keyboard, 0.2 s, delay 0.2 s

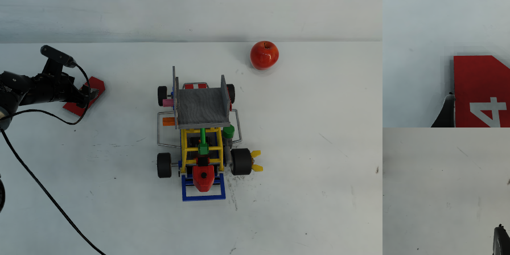R 345 477 138, 0 68 73, 100 -2 2, 14. L -282 631 519, 34 70 63, 87 2 -49, 74. Camera 684, 0 85 53, 100 0 0

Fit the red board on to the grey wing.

R> x1
